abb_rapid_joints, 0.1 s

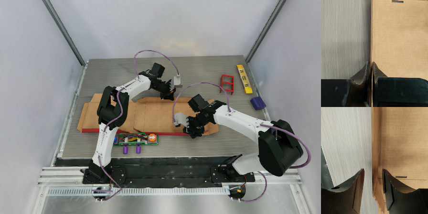R joints 34 84 51 -45 -21 -51, 195 -129 50, -4 40 -92, 100 -3 -6, 29. L joints -30 132 105 -34 44 49, 411 -42 52, -5 -78 -62, -100 2 5, 3. Camera -112 24 853, 50 1 -87, -1 -100 -2
T_ROB_R: MoveAbsJ [34.0,84.0,50.9,-44.7,-20.7,-50.9], vmax, fine, tool0;
T_ROB_R: g_MoveTo 29.0;
T_ROB_L: MoveAbsJ [-30.2,131.6,104.7,-34.2,44.2,49.2], vmax, fine, tool0;
T_ROB_L: g_MoveTo 2.6;

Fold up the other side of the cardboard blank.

T_ROB_R: MoveAbsJ [33.5,80.9,57.1,-52.5,-20.7,-49.7], vmax, fine, tool0;
T_ROB_R: g_MoveTo 30.1;
T_ROB_L: MoveAbsJ [-31.0,130.5,103.6,-34.3,41.0,49.5], vmax, fine, tool0;
T_ROB_L: g_MoveTo 0.0;
